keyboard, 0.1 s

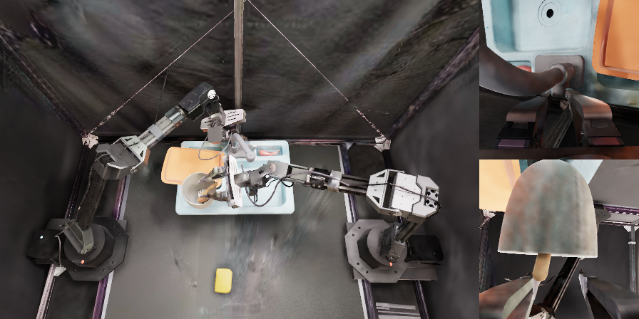R -96 822 309, -89 45 -9, 12 5 -99, 40. L -6 896 525, 38 91 -16, -93 38 -2, 18. Camera 1055, 1 90 44, 100 -1 0

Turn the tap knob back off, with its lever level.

R> w1 L> x4
